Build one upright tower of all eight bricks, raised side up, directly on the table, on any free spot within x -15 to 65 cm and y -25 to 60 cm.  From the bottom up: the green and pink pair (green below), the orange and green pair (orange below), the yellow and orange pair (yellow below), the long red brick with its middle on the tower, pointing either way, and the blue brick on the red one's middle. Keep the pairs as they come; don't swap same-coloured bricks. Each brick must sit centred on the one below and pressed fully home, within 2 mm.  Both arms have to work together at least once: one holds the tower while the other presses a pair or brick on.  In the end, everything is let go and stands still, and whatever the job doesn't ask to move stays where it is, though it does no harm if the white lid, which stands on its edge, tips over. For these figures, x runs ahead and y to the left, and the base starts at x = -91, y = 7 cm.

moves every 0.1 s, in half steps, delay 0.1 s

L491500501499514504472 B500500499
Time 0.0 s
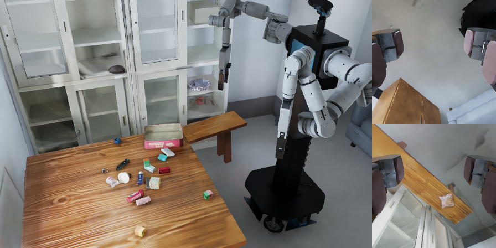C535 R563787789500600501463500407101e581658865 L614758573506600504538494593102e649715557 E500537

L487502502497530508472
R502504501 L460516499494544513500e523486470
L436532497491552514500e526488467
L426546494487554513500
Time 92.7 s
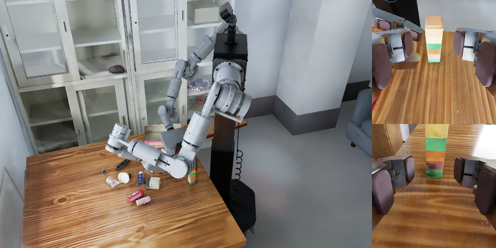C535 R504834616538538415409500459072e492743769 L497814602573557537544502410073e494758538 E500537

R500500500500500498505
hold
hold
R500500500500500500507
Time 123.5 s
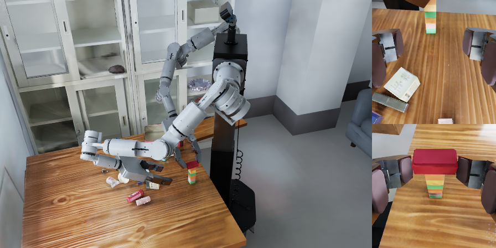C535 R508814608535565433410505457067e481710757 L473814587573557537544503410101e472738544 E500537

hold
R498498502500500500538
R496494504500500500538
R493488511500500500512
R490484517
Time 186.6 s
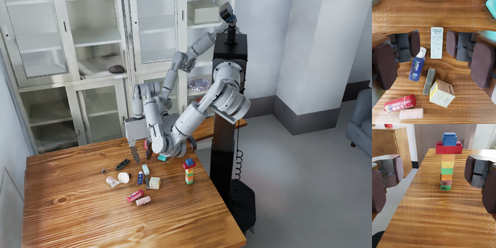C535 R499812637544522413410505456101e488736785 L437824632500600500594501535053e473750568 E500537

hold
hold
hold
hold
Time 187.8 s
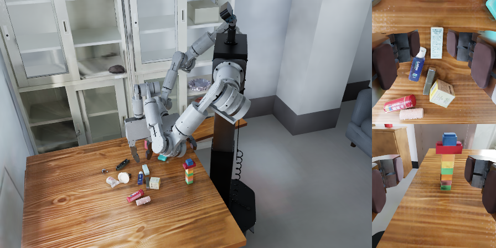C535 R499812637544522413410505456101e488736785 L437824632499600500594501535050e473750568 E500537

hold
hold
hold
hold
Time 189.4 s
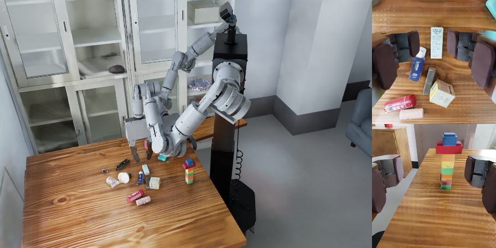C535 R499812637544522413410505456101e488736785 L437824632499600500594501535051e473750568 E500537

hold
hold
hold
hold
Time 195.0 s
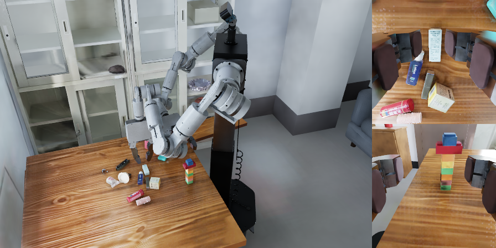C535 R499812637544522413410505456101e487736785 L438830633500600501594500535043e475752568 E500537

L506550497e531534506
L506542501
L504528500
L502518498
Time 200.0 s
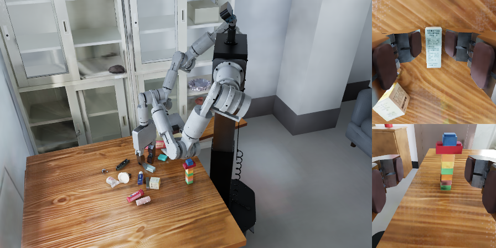C535 R499812637544522413410505456101e487736785 L443834634500600499558501581047e488765579 E500537

L496462502
L496488502
hold
hold
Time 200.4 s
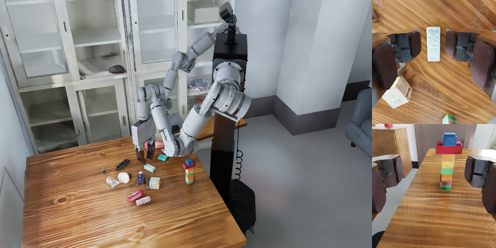C535 R499812637544522413410505456101e487736785 L442829634499600500558501581047e486763581 E500537

hold
L496472498500500500540
L489444495500500500540
L479434496502500500529
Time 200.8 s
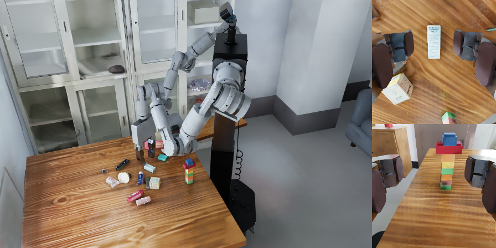C535 R499812637544522413410505456101e487736785 L442824633500600500558501581085e484761583 E500537

L477436497502500500517
L481454496500500500506
L486466498
L492482499
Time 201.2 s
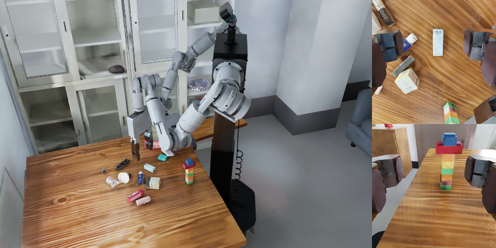C535 R499812637544522413410505456101e487736785 L438813633500600500558500582101e479756585 E500537

L496494500
hold
hold
hold
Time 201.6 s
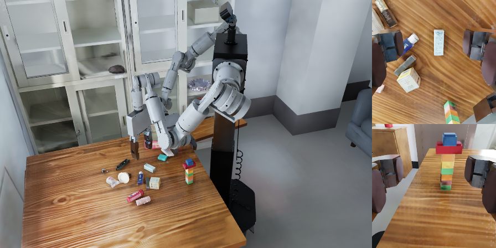C535 R499812637544522413410505456101e487736785 L438812633500600500558500582101e478755586 E500537

hold
hold
hold
hold
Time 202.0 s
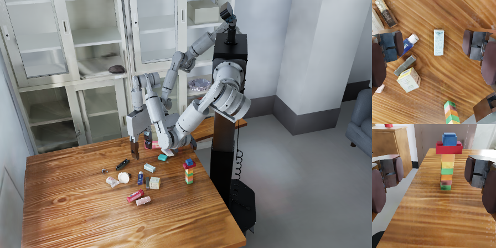C535 R499812637544522413410505456101e487736785 L438812633500600500558500582101e478755586 E500537

hold
hold
hold
hold
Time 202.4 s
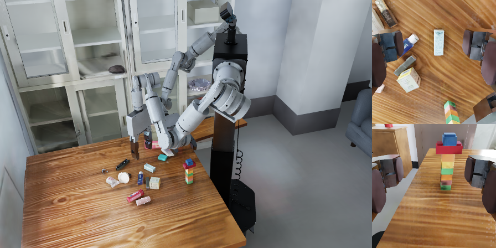C535 R499812637544522413410505456101e487736785 L438812633500600500558500582101e478755586 E500537

hold
hold
hold
hold
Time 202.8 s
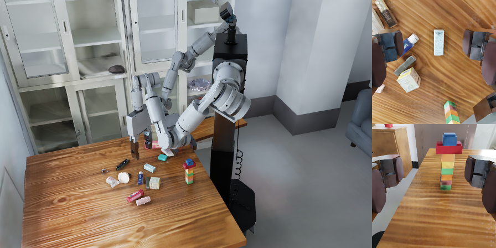C535 R499812637544522413410505456101e487736785 L438812633500600500558500582101e478755586 E500537

done
